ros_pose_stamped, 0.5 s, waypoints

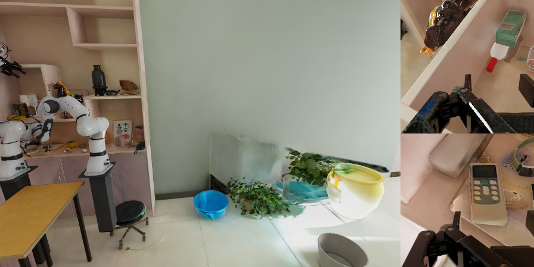R 362 419 72, 62 36 -70, 50 -86 1, 81. L 299 311 715, 61 -42 -67, 8 88 -47, 60. Camera -1484 -930 711, 95 -12 -29, -12 -99 0
right_pose: {position: {x: 0.3616, y: 0.4187, z: 0.0724}, orientation: {x: -0.889, y: -0.242, z: -0.377, w: 0.099}}
right_gripper: {position: 0.0810}
left_pose: {position: {x: 0.2993, y: 0.3109, z: 0.7154}, orientation: {x: -0.042, y: 0.912, z: -0.245, w: 0.325}}
left_gripper: {position: 0.0599}

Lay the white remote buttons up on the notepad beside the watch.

right_pose: {position: {x: 0.3545, y: 0.4111, z: 0.0846}, orientation: {x: -0.889, y: -0.239, z: -0.377, w: 0.098}}
right_gripper: {position: 0.0805}
left_pose: {position: {x: 0.2992, y: 0.3111, z: 0.7153}, orientation: {x: -0.041, y: 0.912, z: -0.245, w: 0.325}}
left_gripper: {position: 0.0604}
